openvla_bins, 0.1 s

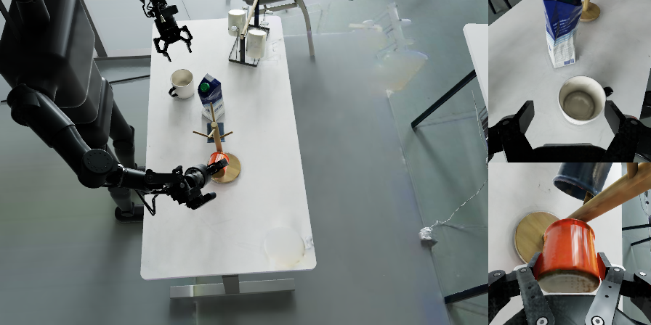R -94 13 1462, 38 -23 90, 80 -40 -44, 68. L -252 -418 1660, 36 86 36, -86 46 -24, 88. Camera 1443, 0 -46 -89

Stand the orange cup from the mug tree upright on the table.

128 128 127 128 128 128 80 128 128 128 128 128 128 255
